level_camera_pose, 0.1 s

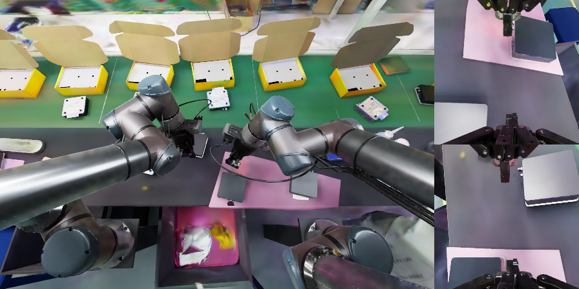R 46 664 210, -36 92 -16, 25 26 93, 0. L -100 663 236, 23 92 -32, -24 -26 -93, 0. Camera 750, 0 92 39, 100 0 0
R512666302464592484525526593000 L475666309523592468476474407000

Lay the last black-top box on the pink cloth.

R508666306464592483524526593000 L471666313523592468476474407000
